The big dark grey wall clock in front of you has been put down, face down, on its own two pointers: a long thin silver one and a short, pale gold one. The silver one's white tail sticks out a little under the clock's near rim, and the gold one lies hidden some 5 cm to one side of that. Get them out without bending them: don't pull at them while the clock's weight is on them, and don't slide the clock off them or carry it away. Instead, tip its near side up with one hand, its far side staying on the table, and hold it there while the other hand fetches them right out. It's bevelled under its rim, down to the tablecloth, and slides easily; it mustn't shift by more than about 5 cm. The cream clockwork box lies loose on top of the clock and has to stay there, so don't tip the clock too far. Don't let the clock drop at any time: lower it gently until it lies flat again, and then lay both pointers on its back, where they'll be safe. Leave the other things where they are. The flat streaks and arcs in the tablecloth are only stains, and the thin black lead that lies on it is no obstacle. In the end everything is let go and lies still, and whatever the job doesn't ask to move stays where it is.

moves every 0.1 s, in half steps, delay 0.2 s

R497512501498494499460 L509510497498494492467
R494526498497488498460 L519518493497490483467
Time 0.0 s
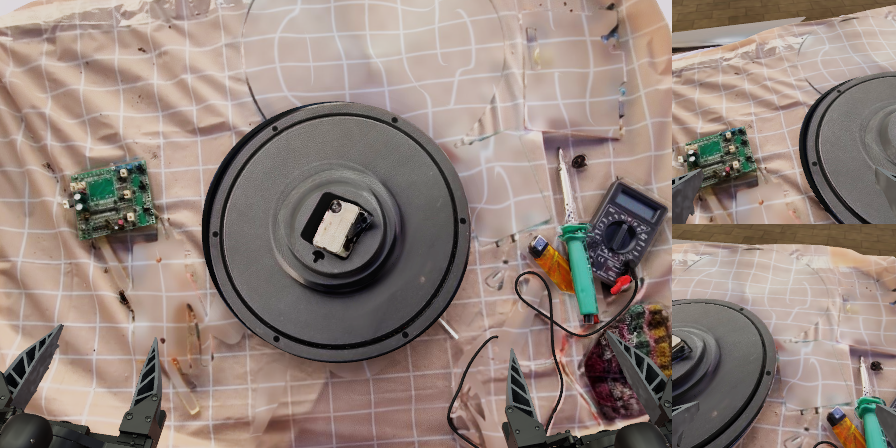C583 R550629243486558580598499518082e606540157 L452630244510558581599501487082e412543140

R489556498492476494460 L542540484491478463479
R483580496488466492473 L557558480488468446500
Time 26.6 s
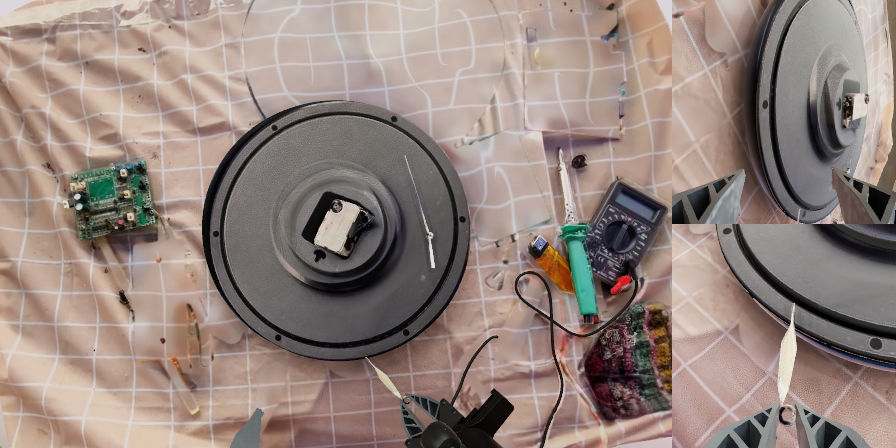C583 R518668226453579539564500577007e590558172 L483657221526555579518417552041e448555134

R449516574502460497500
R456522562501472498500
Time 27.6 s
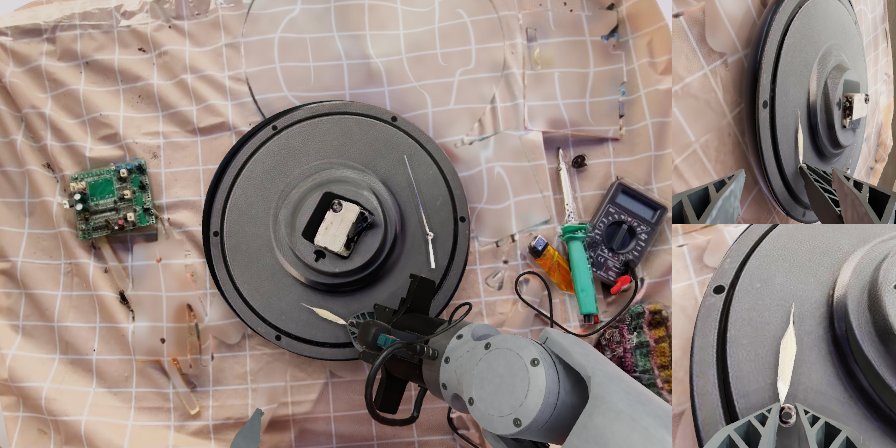C583 R505673245443580519531499595007e575562195 L483657221526555579518417552041e448555134

R498500496
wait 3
R498500499500500500524
R500502500500500500524
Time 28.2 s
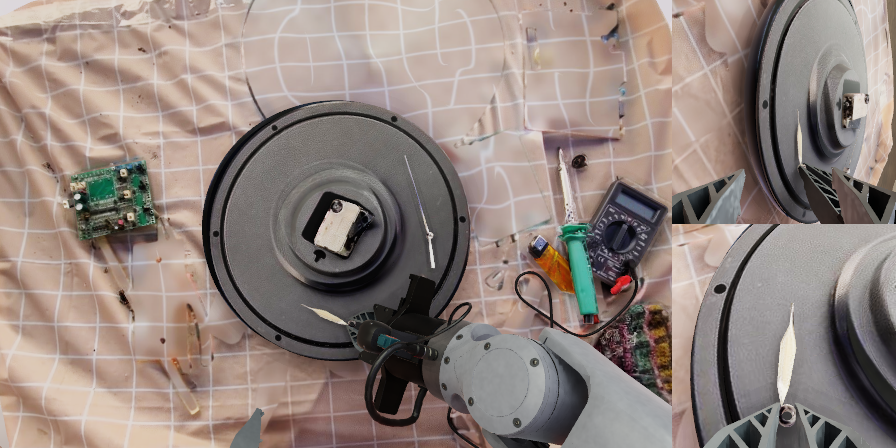C583 R505673245443580519530499595006e575562195 L483657221526555579518417552041e448555134

R500502500500500500516
hold
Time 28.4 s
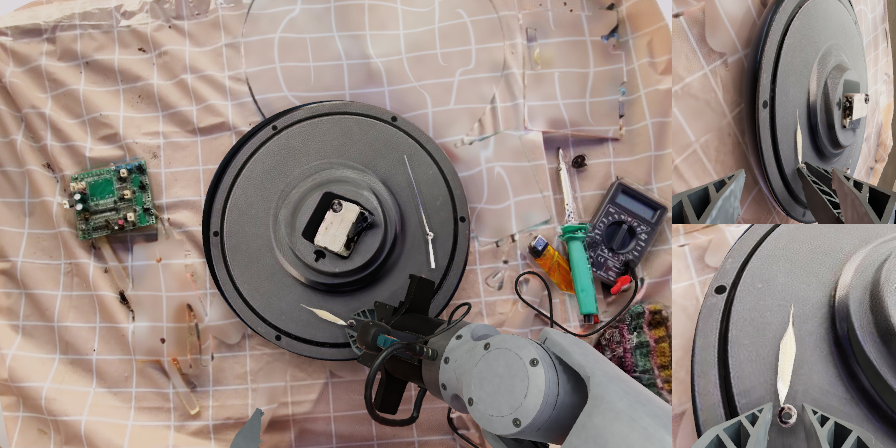C583 R504673245443580519530499595020e575562195 L483657221526555579518417552041e448555134

hold
hold
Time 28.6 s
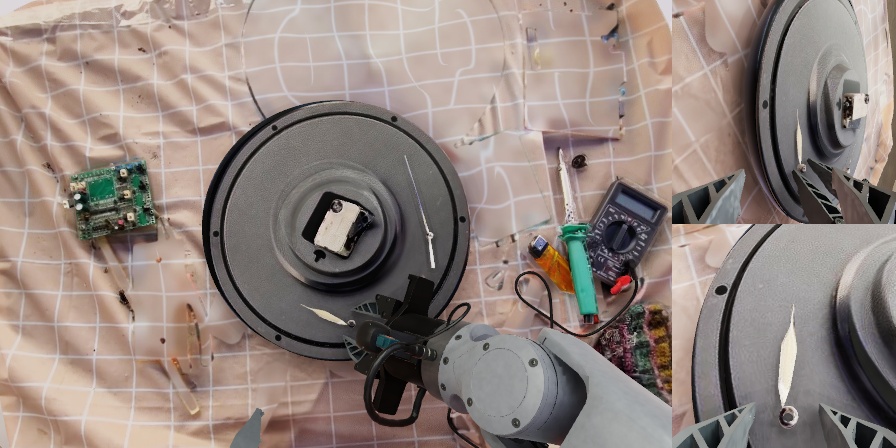C583 R504673244443580519530499595029e575562195 L483657221526555579518417552041e448555134

hold
R500488500
R501476498
R515450496
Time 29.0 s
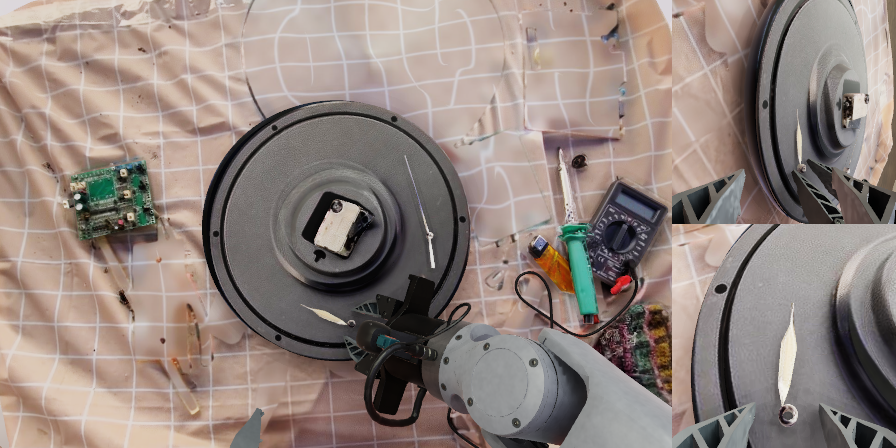C583 R504673244443580519530499595029e576562195 L483657221526555579518417552041e448555134

R529430496
R562420486
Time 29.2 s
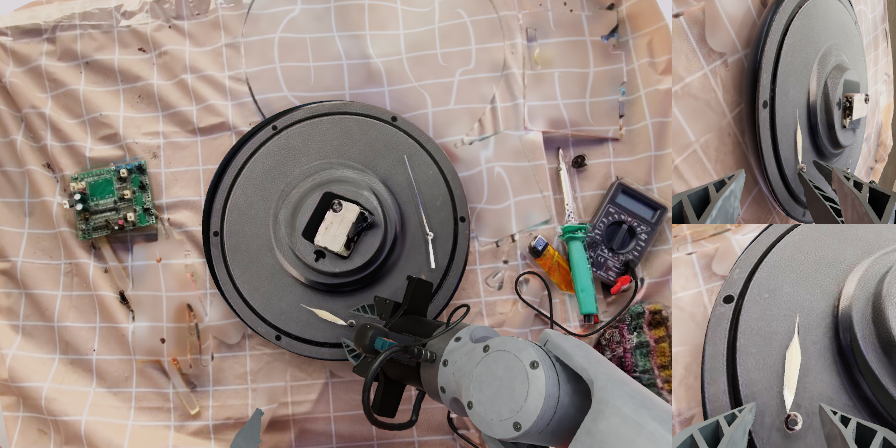C583 R504670244443580518530499595029e579561194 L483657221526555579518417552041e448555134

R590422476
R597438473
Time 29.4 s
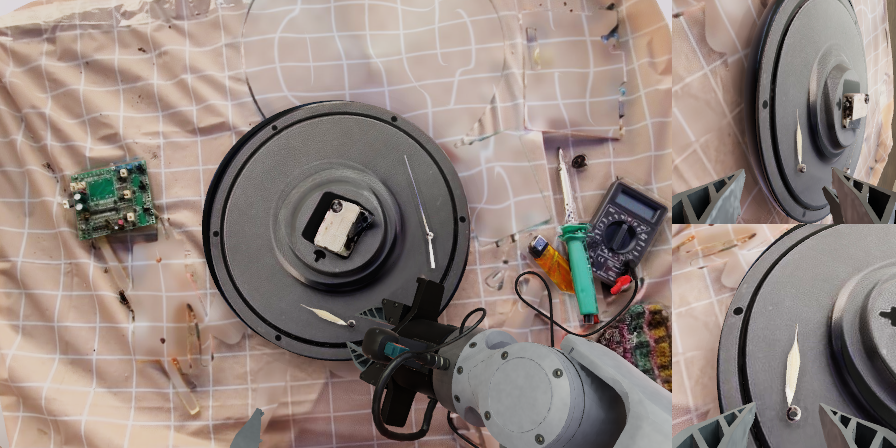C583 R507662243442579518530500595029e586558192 L483657221526555579518417552041e448555134

R588450477
R560466482
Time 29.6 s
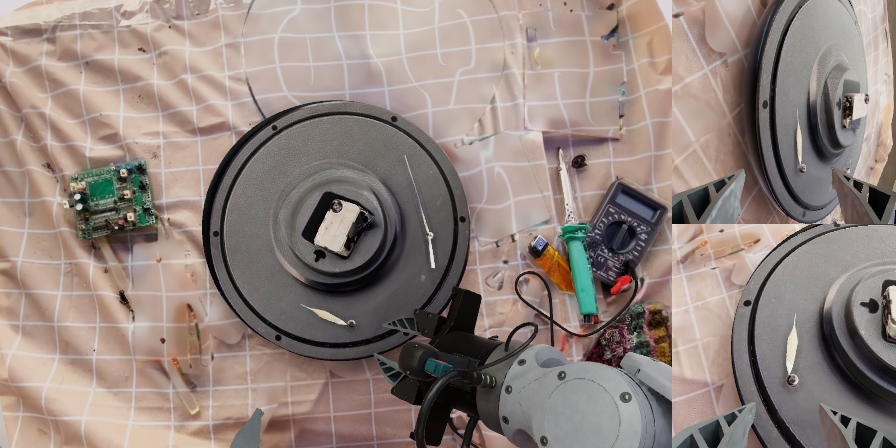C583 R515655240442579519530499595029e595553189 L483657221526555579518417552041e448555134

R541478489
R517488497
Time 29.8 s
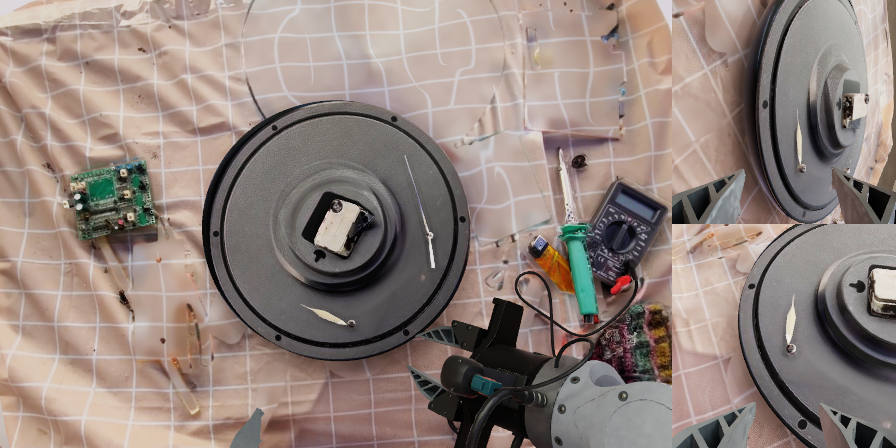C583 R524650238443580519530499595029e602547186 L483657221526555579518417552041e448555134

R507494500
hold
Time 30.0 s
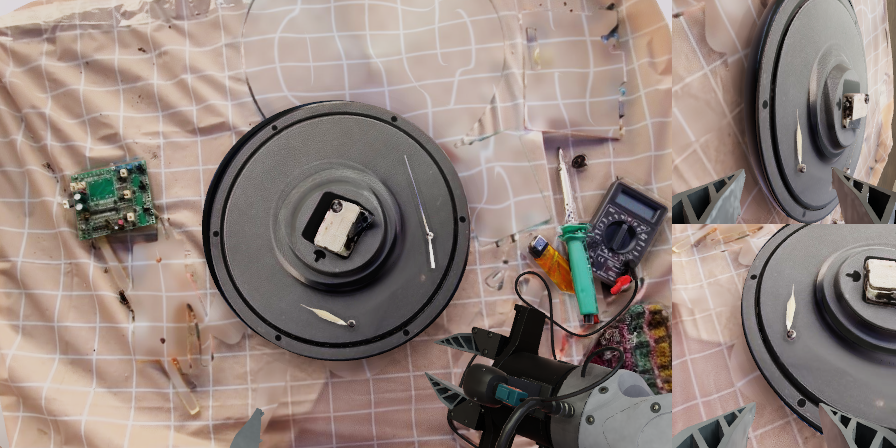C583 R525649237443580519530499595029e604545185 L483657221526555579518417552041e448555134

hold
hold
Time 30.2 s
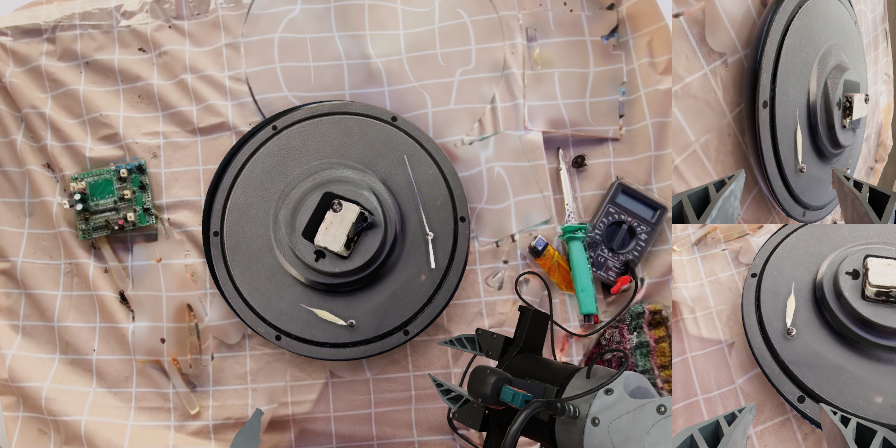C583 R526649237443580519530499595029e605545185 L483657221526555579518417552041e448555134

hold
hold
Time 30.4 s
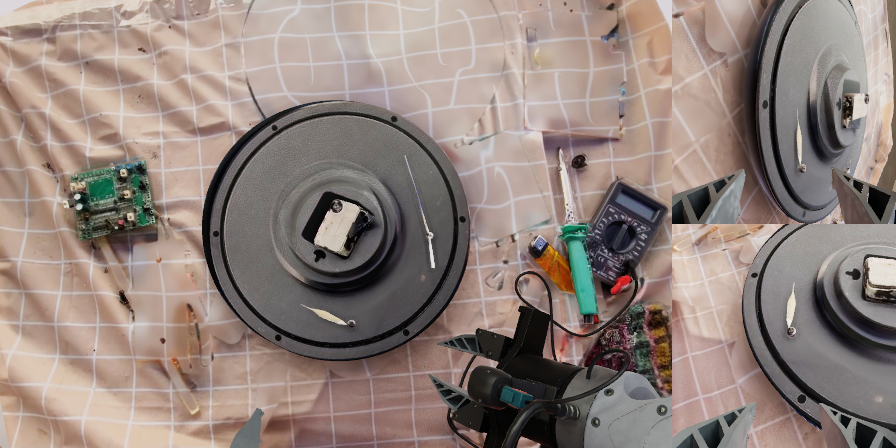C583 R526648237443580519530499595029e605545185 L483657221526555579518417552041e448555134

hold
hold
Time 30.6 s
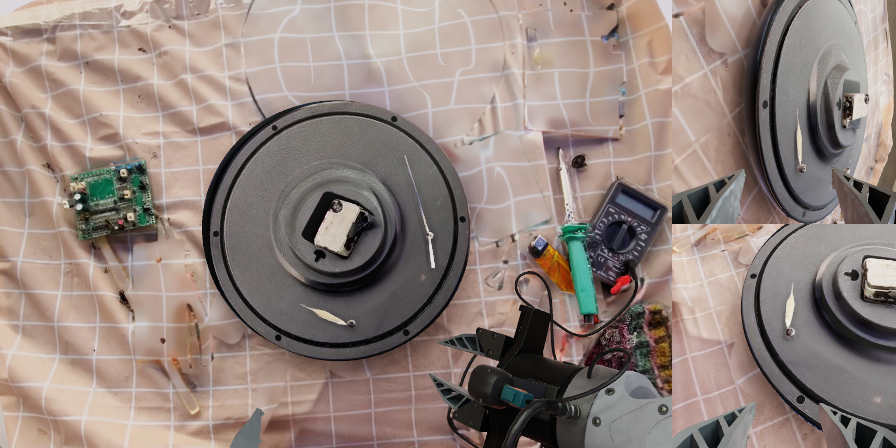C583 R526648237443580519530499595029e605545185 L483657221526555579518417552041e448555134

hold
hold
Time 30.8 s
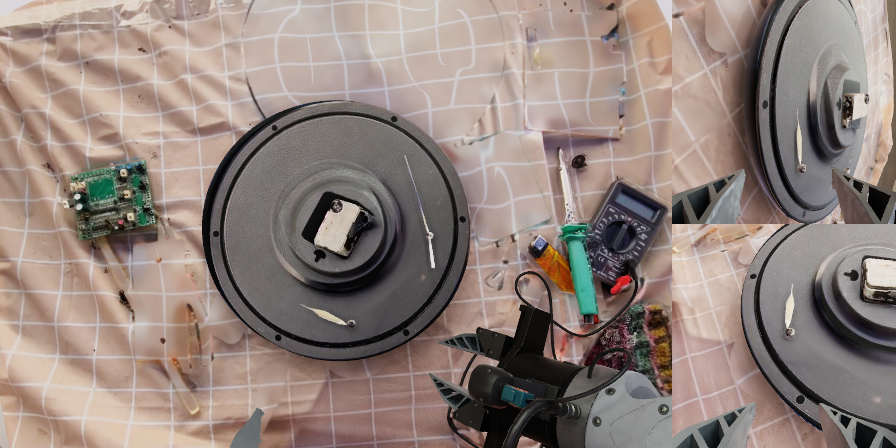C583 R526648237443580519530499595029e605545185 L483657221526555579518417552041e448555134

hold
hold
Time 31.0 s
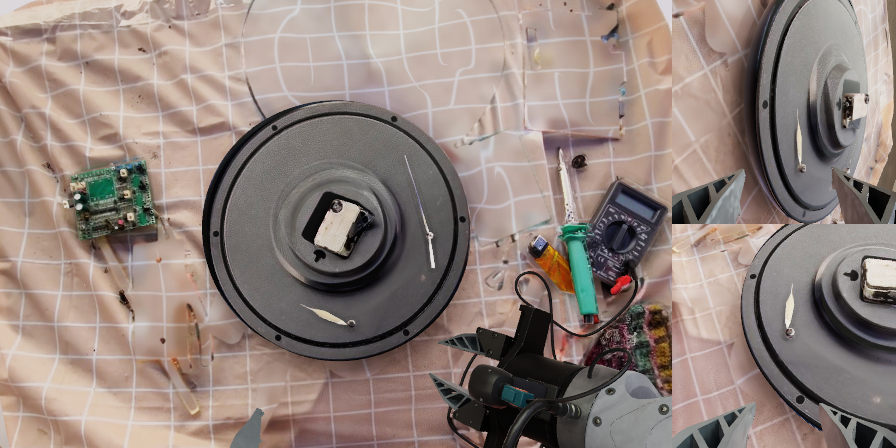C583 R526648237443580519530499595029e605545185 L483657221526555579518417552041e448555134

hold
hold
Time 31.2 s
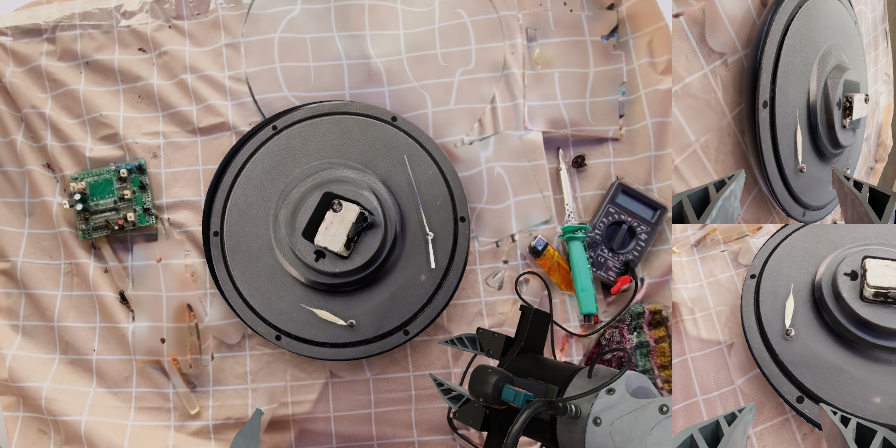C583 R526648237443580519530499595029e605545185 L483657221526555579518417552041e448555134

hold
hold
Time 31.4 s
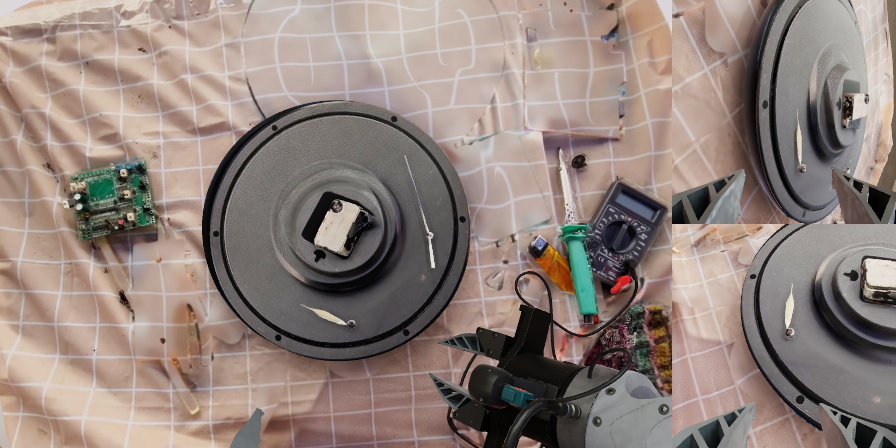C583 R526648237443580519530499595029e605545185 L483657221526555579518417552041e448555134

done
